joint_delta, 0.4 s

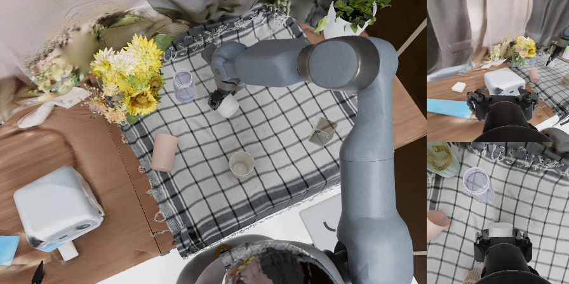R joints 55 73 -124 81 151 -39 13, 549 -177 64, 7 1 -100, 30 -95 1, 67. L joints 151 -49 -114 -121 -65 21 43, 295 456 261, 75 -31 -58, -37 -93 3, 103. Camera 113 48 1184, 28 -12 -95, -40 -92 0

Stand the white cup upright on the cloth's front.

R560415500634425609468459 L500500500500500500500499
